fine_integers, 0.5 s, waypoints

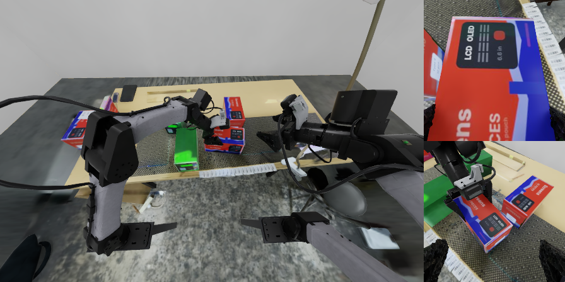R 293 -213 254, 64 56 -53, 67 -74 4, 94. L 377 -77 87, -10 -71 -70, -99 15 -1, 93. Camera 47 -14 566, 53 -3 -85, -4 -100 1
29340,-21286,25350,-23192,-9283,-13116,9389,37650,-7704,8723,15993,-18639,6783,9307

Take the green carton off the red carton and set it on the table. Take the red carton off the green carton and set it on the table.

30670,-16969,21250,-20470,-11857,-12483,9400,36300,-6983,12726,15827,-18550,7134,9400
